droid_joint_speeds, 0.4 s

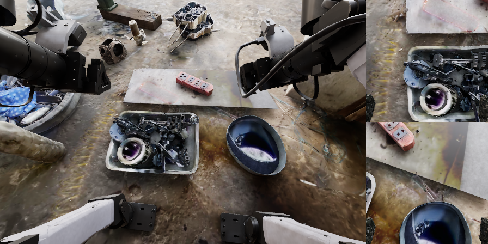R joints 1 86 91 -66 -9 -17, 357 -164 249, 47 16 -87, 34 -94 1, 94. L joints 12 77 99 -84 5 11, 273 247 305, 46 1 -89, 0 -100 -1, 94. Camera 58 -7 557, 46 9 -88, 10 -99 -5

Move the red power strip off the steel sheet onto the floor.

[0.14, 0.26, 0.06, 0.24, -0.09, -0.15, 0.05, 0.00, 0.00, 0.00, 0.00, 0.00, 0.00, 0.00]
